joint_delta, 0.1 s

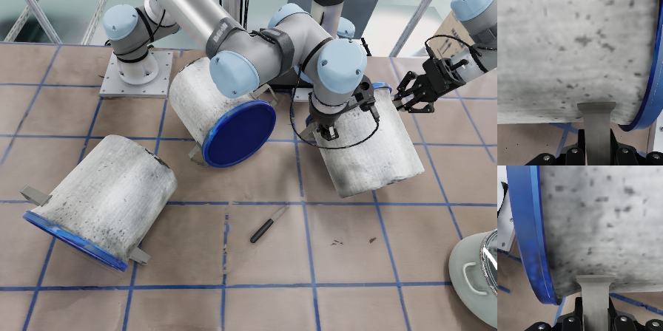R joints 129 -55 62 -89 -69 -69, 410 242 217, -33 20 -93, 91 31 -26, 22. L joints -34 -82 -118 -97 78 126, 317 493 196, -8 -48 -87, -92 -30 25, 22. Camera 867 4 795, -49 6 -87, 2 100 6

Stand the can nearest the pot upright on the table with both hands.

R499520431626565556478 L459428619376580480478
